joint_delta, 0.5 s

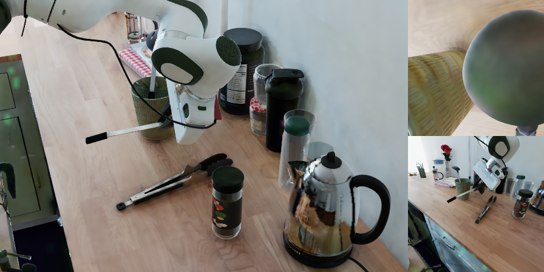R joints -5 18 -17 -99 29 88 23, 526 -71 115, -27 54 -80, -18 -84 -51, 13. Camera 154 -1156 893, 33 74 -58, 91 -41 0

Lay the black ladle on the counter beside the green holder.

R501507499456529564506487
